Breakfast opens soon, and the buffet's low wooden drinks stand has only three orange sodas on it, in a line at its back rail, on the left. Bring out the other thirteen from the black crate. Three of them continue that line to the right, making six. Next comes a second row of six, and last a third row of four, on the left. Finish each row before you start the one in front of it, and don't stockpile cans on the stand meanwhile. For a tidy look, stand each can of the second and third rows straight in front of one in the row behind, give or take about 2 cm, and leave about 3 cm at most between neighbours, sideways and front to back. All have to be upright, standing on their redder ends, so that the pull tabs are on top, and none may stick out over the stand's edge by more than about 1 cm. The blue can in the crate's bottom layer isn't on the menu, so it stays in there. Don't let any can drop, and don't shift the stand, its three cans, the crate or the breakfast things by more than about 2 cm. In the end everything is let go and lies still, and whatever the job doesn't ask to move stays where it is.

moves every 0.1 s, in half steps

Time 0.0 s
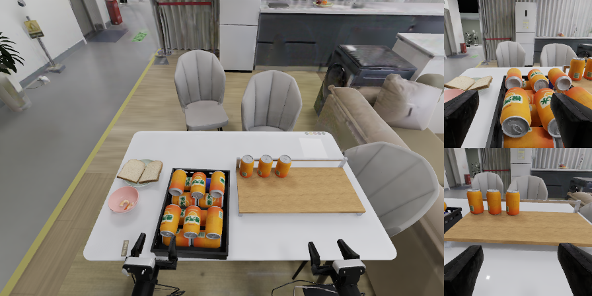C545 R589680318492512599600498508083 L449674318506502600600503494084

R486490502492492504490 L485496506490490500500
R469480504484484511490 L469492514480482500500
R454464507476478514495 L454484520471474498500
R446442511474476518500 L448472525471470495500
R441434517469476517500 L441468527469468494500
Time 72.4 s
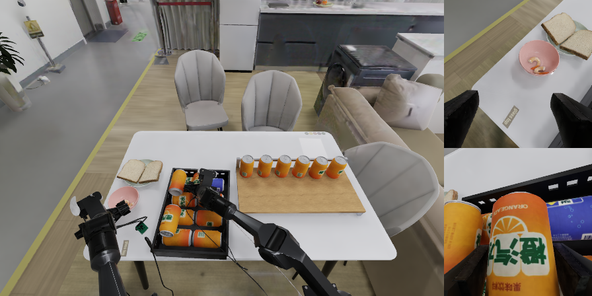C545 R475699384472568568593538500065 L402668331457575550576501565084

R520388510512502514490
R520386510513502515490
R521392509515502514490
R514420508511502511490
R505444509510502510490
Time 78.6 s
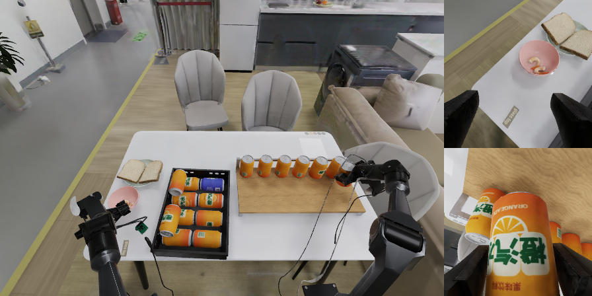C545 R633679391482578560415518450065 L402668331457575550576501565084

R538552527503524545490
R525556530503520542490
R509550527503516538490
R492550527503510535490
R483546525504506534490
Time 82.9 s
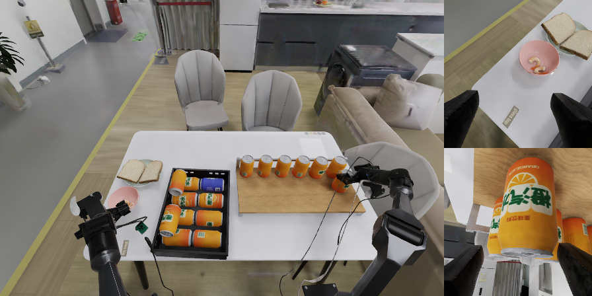C545 R641685397477569568409509460082 L402668331457575550576501565084

R449426539513478483500
R443444541513478483500
R444450543515476481500
R441456540516476479487
R438462541517474478487
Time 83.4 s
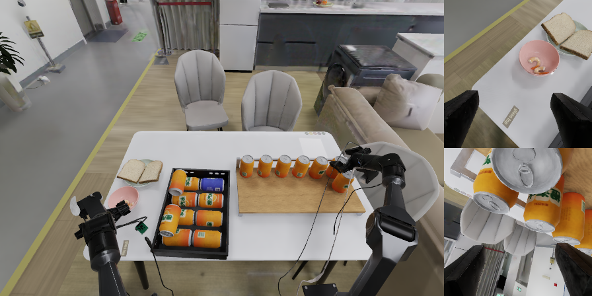C545 R628670406474564572420527447074 L402668331457575550576501565084

R434470540516474477493
R432472539517474475500
R430478535516474477500
R430480532517474475500
R430486529517474475500
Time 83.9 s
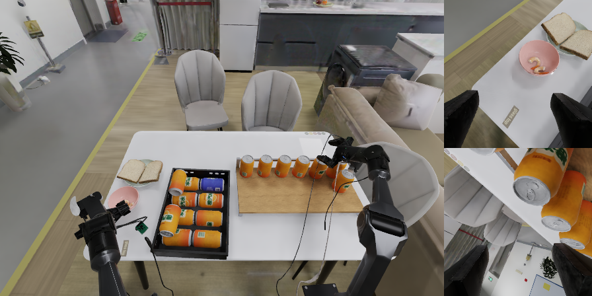C545 R612665412467562572438543434070 L402668331457575550576501565084

R428490525517474475500
R425494518517474475500
R425498512515472474500
R425504505512472474500
R426504501512472474500
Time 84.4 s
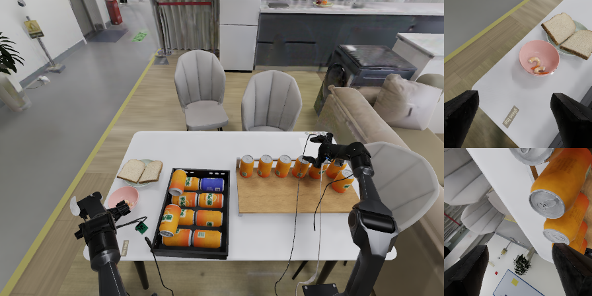C545 R595666413460562568462556426070 L402668331457575550576501565084

R425506495514470473500
R425510492514470473500
R427512489514468473500
R427514486515468474500
R429514483516466472500
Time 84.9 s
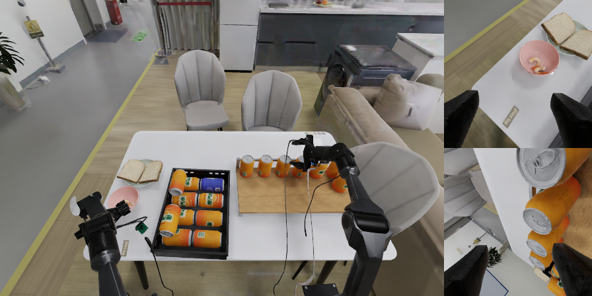C545 R578670409454565560491564424070 L402668331457575550576501565084

R429516483516466472500
R429516480518464471500
R432516477518464471500
R433516476519464472500
R436516475519464472500
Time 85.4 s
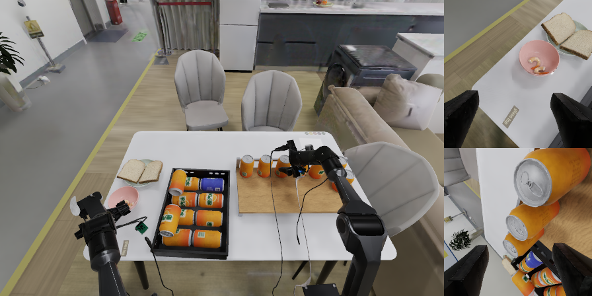C545 R562673403449568553523570432070 L402668331457575550576501565084

R438516475519464472500
R441516475521462473500
R441516475521462473500
R444518474522462474500
R446518476521462476500
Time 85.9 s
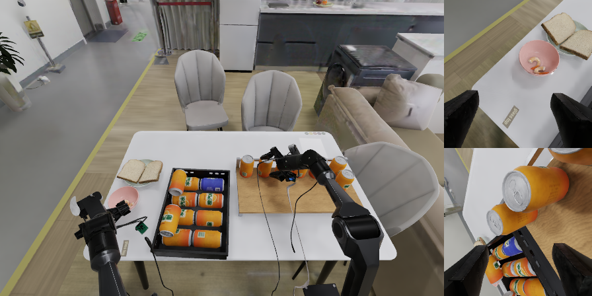C545 R548677396445571545552571452070 L402668331457575550576501565084

R448518475521462476500
R450518476523462477500
R451520475524462476500
R450520476524462476500
R451520475523462477500
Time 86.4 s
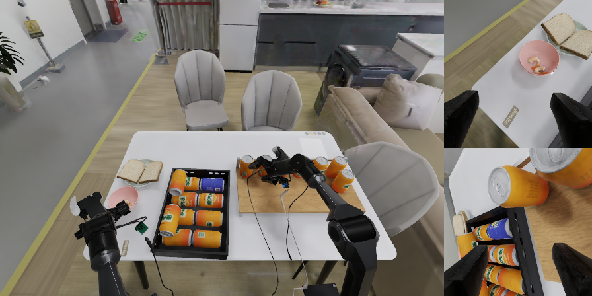C545 R537680389443573538572567479070 L402668331457575550576501565084

R453520476524462478500
R454520477524462478500
R456520476524462478500
R456522476524462478500
R457524477525460481500
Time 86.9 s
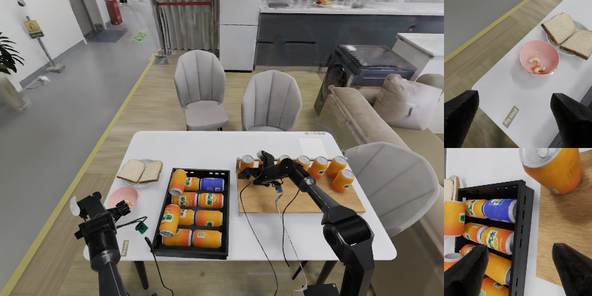C545 R527683382442575531581558511070 L402668331457575550576501565084

R457524477525460481500
R460526477525460481500
R458528475525462481500
R458532475525460481500
R458532475523460483500
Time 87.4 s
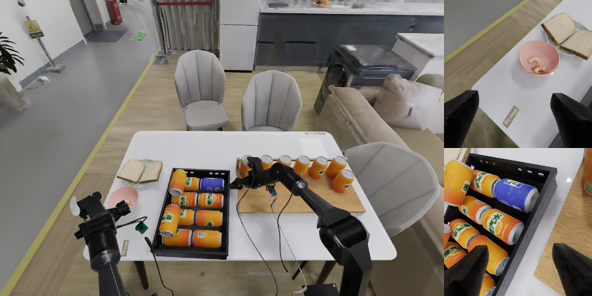C545 R518686376441576526578545544070 L402668331457575550576501565084

R460534477523460483500
R461536475522460482500
R461538475522460482500
R461538475523460483500
R461536475522460484500
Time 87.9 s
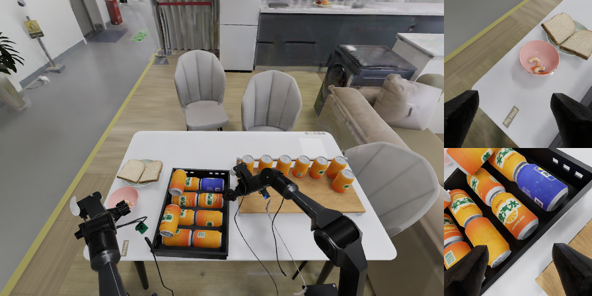C545 R510690369441579520564530571070 L402668331457575550576501565084

R462534473524460486500
R464536472524460486500
R464536472524458486500
R464538472524458486500
R464538472524458486500
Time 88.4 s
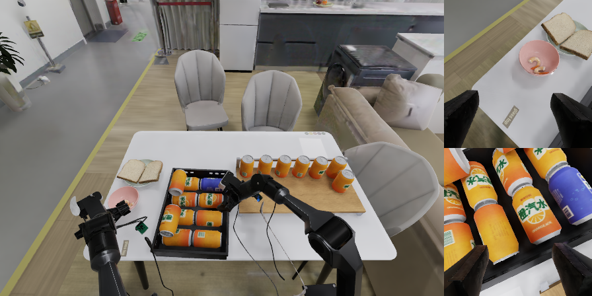C545 R502694362442580514540513591070 L402668331457575550576501565084

R465536473523460487500
R468532475521464489500
R478526483516474492500
R481524488515478494500
R483522489513480493500
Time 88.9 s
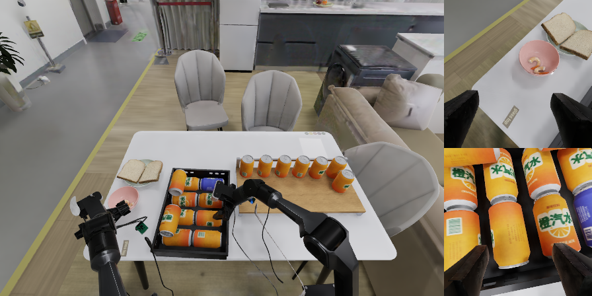C545 R497697357443581510518501598070 L402668331457575550576501565084

R486524489511482493500
R489522491509486495500
R488520493509488495500
R488520493509488495500
R489522491509486495500
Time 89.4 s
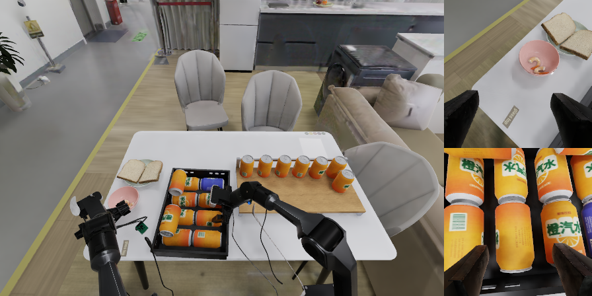C545 R495698354444582509508495600070 L402668331457575550576501565084

R489520494506488495500
R494518498505492496500
R497516500
R498512503
R498512503
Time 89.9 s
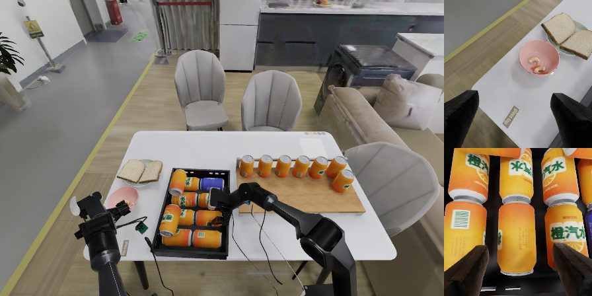C545 R494700353444582508503492600070 L402668331457575550576501565084

R498512503
R498512503
R499510502
R499506502
R500504500
hold
